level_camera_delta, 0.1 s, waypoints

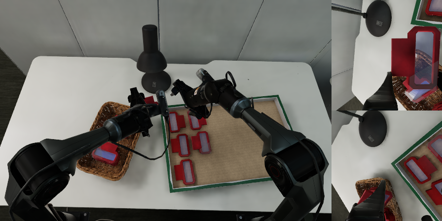R 72 708 401, -36 88 32, 68 48 -55, 89. L -84 715 376, -10 82 56, 24 56 -79, 70. Camera 889, 1 89 46, 100 -1 0

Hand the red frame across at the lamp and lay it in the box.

R472450483500530530501 L544469492519499481490
